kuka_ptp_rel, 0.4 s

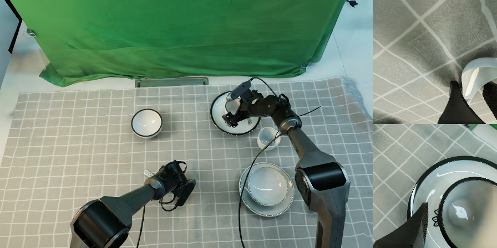R joints 11 130 -100 26 33 -51, 531 -115 67, 42 40 -82, 69 -72 1, 98. L joints -41 106 -57 28 49 66, 280 151 15, 19 28 -94, -82 57 1, 34. Camera 30 37 971, 44 2 -90, 1 -100 -2

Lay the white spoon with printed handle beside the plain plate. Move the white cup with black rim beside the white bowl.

R: GRIP(33.9)
L: PTP_REL {A1 0.08, A2 0.00, A3 -0.01, A4 0.04, A5 -0.24, A6 0.00}
L: GRIP(0.0)
